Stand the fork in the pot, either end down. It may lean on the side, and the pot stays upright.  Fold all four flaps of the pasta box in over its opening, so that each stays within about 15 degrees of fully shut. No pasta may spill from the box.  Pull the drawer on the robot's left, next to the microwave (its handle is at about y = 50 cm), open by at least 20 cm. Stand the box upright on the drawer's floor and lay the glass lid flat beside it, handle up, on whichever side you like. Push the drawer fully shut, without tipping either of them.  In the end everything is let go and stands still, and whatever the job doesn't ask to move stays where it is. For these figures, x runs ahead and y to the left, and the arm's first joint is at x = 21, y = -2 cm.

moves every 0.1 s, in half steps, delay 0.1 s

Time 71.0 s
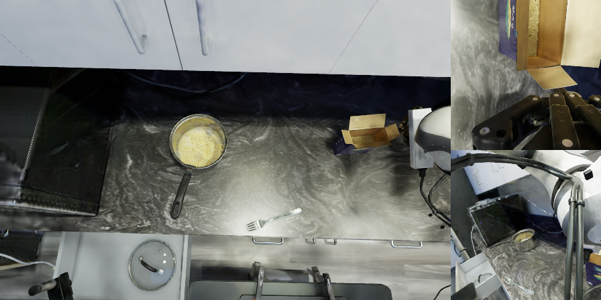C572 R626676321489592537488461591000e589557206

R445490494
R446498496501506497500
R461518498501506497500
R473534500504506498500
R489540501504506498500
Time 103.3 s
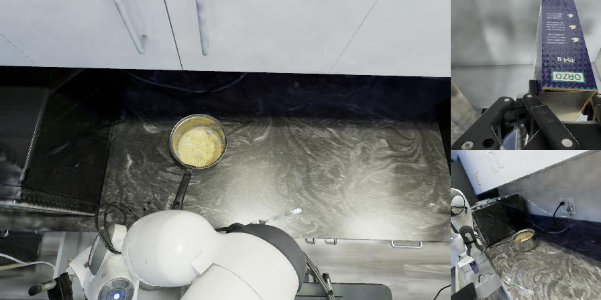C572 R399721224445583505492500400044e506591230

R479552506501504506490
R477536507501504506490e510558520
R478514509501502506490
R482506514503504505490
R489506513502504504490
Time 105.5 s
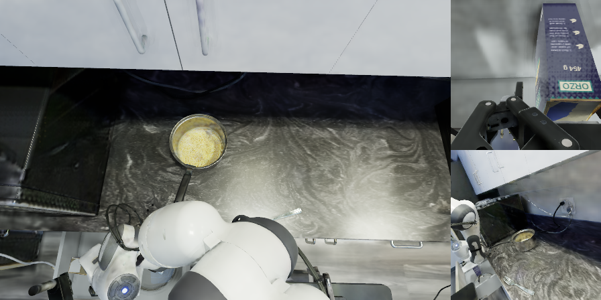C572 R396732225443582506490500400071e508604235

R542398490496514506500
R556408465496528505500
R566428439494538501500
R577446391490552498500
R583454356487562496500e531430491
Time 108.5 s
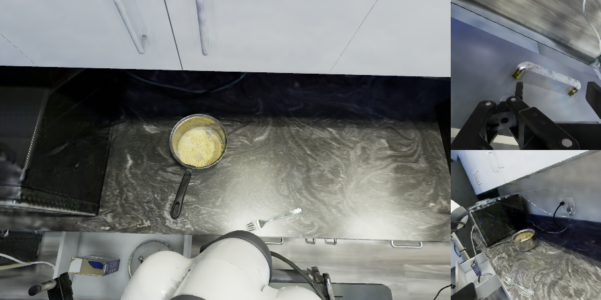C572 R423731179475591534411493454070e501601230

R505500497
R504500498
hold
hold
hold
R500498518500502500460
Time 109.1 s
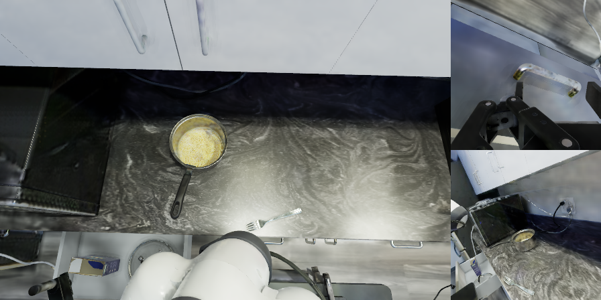C572 R424731178475591534411493454070e501600230

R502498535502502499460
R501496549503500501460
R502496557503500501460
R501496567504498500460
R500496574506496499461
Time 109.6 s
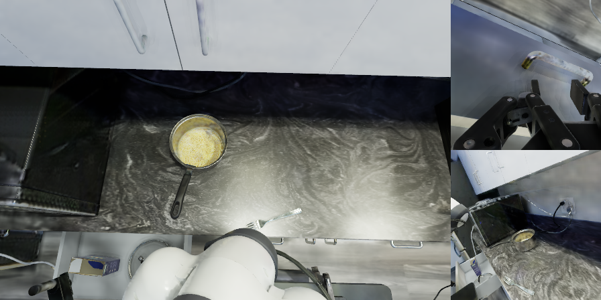C572 R425731185476590536410493456035e503599231

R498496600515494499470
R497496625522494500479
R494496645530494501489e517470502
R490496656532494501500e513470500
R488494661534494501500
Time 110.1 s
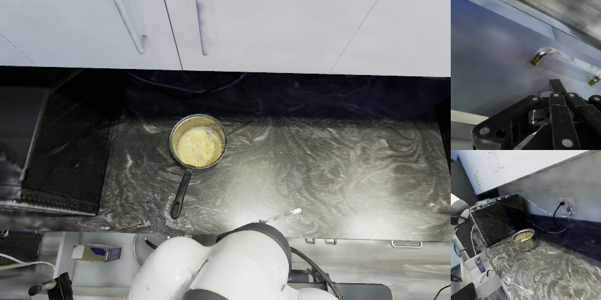C572 R426732199477588542410497456000e507596232

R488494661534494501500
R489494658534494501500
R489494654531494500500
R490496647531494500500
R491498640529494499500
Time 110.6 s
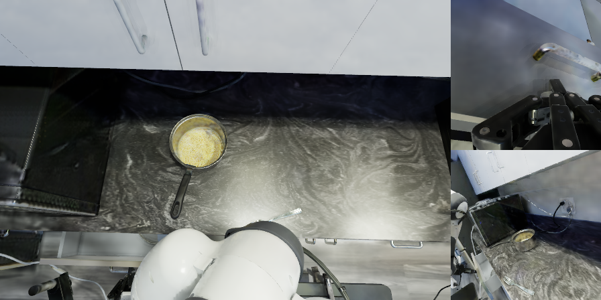C572 R427732224477580556410504456000e509592232

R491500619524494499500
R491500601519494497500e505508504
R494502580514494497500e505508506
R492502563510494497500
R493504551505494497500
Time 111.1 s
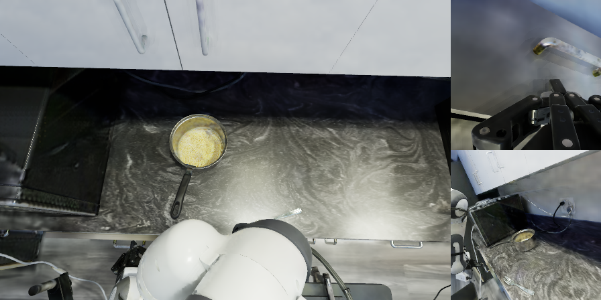C572 R427731243477573564410509458000e510591233

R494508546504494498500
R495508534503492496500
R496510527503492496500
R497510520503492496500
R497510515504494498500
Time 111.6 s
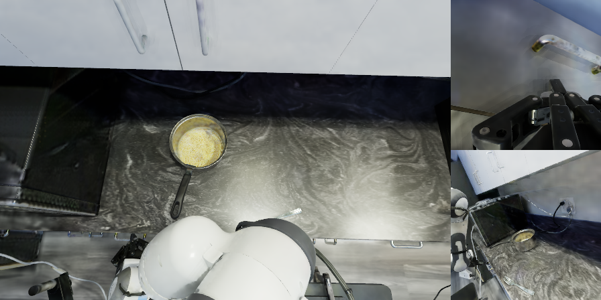C572 R426730248477573565410509458000e511591233

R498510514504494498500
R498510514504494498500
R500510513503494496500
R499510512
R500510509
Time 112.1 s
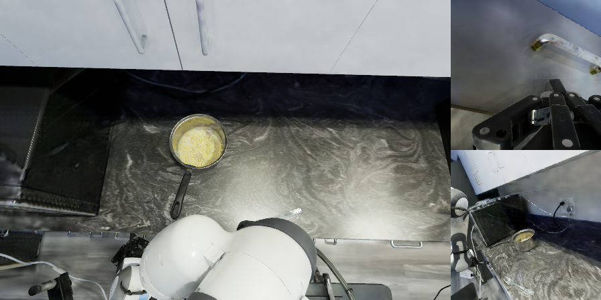C572 R426730248475572565411510455000e511591233

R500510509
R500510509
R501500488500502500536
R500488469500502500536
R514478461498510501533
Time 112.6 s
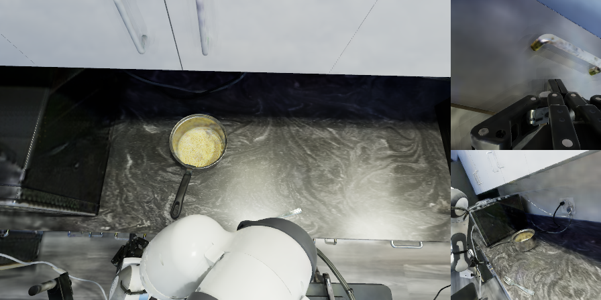C572 R425730248475572565412511454007e512591233

R530468458494516501525
R564454463486532503516
R594440472479544504507
R623426482473556505500
R641418486470562507500
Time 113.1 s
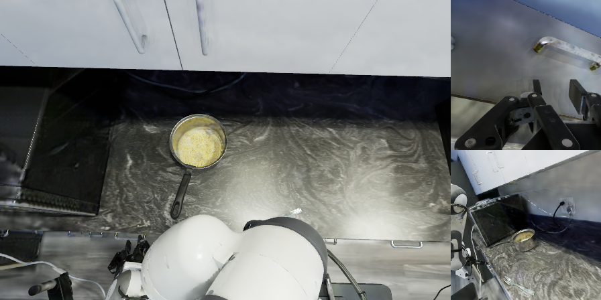C572 R429726244481576562407507463036e514587233

R654418488468566508500
R658422488466568508500e613384462
R663428493467568510500e613384449
R665430501470568511500
R669434510472568512500
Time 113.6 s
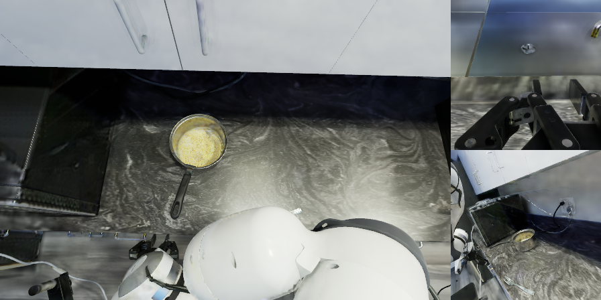C572 R456713246501589545400497506036e537570231

R677436526474572511500
R681444524474572511500
R677450517472570512500e578408393
R674458510475568513500e558416389
R668460508477566512500
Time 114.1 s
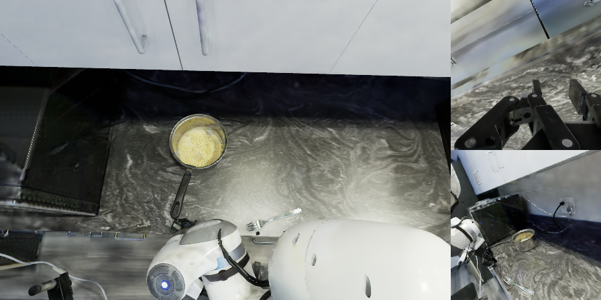C572 R484704254508596527412494547036e557557221

R668466504479566511500
R666472500480568513500
R663478497480568513500
R659484495480566515500e522466421
R632488491482556514500e519474436
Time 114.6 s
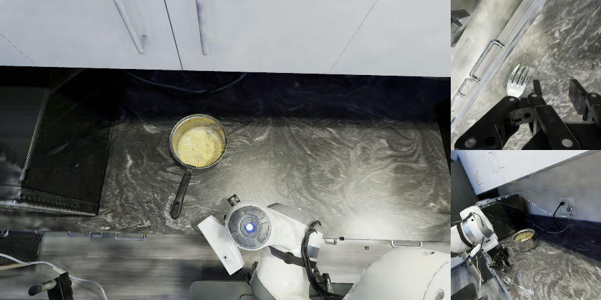C572 R521698261505600508446496584036e569547203

R608490487485548510500
R557494480489530505500
R518498477493514504500
R491500473494504501500
R482500473
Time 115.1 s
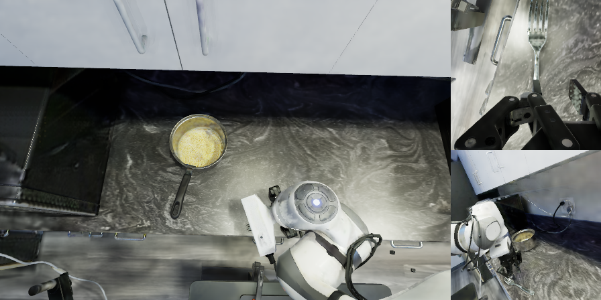C572 R540697263500600501469499595036e574544196

R483500475
R488502477
R494502480
R500502487
R502500495
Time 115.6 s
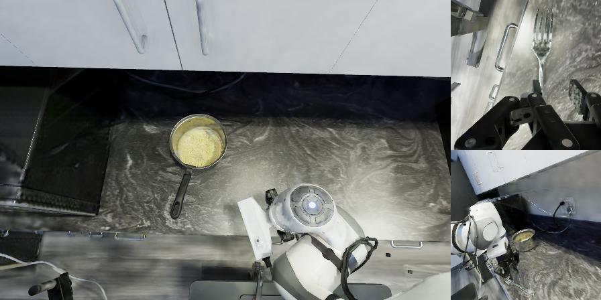C572 R538697261500600500469500595036e573544195

hold
hold
hold
hold
R497520495500504500500
R495540489500506500500
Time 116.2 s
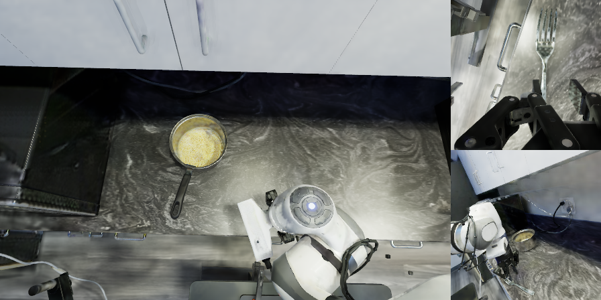C572 R538697260500600499469501595036e572544196

R492558488503506501500
R482568496503506505500
R479564502502506508500
R478560505500504509500
R477546507500504509500
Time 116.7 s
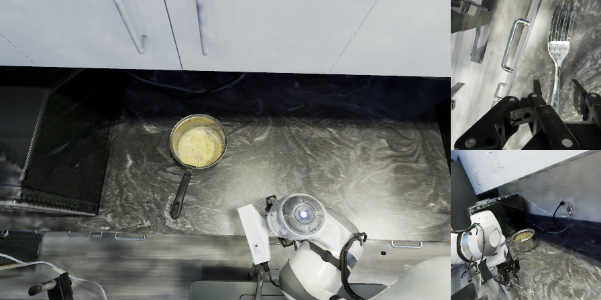C572 R540705257504600499471502596036e573547202

R479532506502504508500
R480522506502504508500
R482516505501502506500
R484514504501502506500
R483514502501502506500
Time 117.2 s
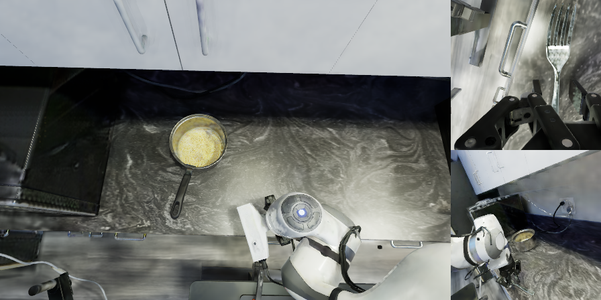C572 R539708258503600499471502596036e576550206

R485512501501502506500
R489510501
R496506500
hold
hold
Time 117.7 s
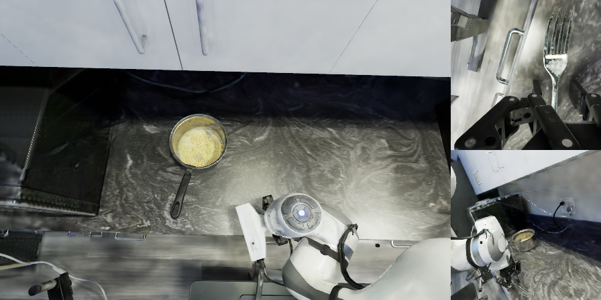C572 R537710258500600499472501596036e577552208

hold
hold
hold
hold
hold
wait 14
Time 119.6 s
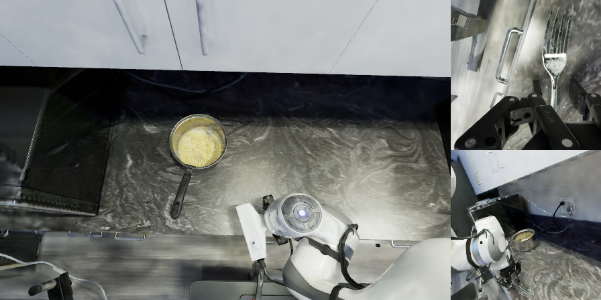C572 R537710258500600500472500596036e577552208

hold
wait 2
R500500500500500500464
R500500500500500500464
R500498500500500500467
R500498500500500500476
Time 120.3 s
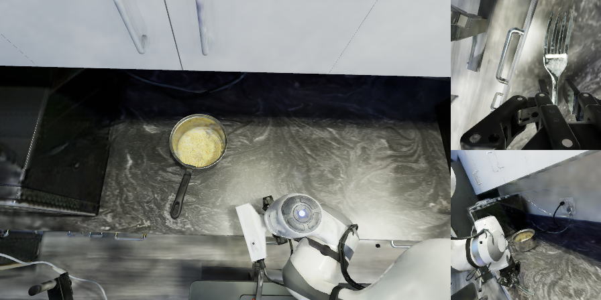C572 R537710258500600500472500596019e577552208

R500498500500500500485
R500500500500500500487
R496478505500502500487
R491456509501502502487
R465438529502502508490
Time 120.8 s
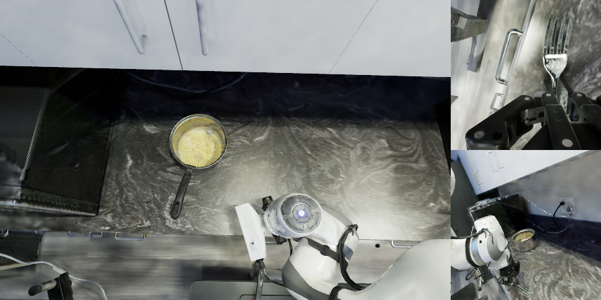C572 R536708259499600500473500596013e577551207

R448430547503500510490
R422430567504502516490
R403432583504502521490
R393428593504502525490e515514517
R387426599502504530490e527524527
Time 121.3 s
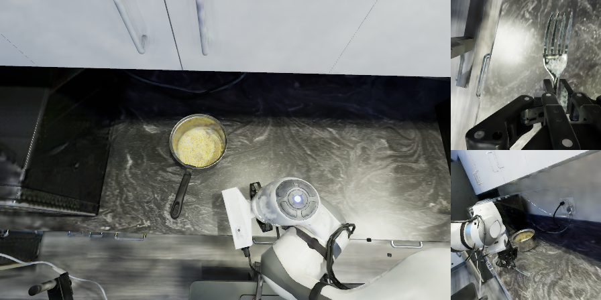C572 R522695269490599505476493597013e574548202

R383420596500504536490
R380414595498504539490
R378408592498504544490
R380402591498504548490
R379408593494504555490
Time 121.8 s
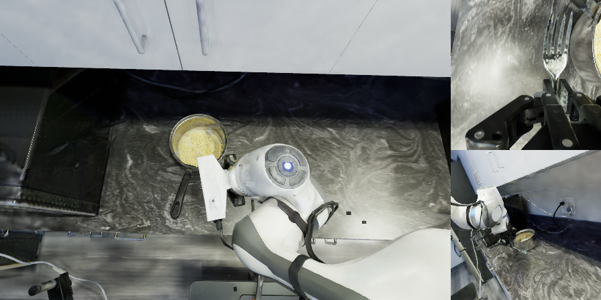C572 R500679285472595511483484597013e577550205

R379416596490504559490
R392442592485504557490e569610586
R402468584481502555490e559620593
R432490560484500540490
R459506539486498525490
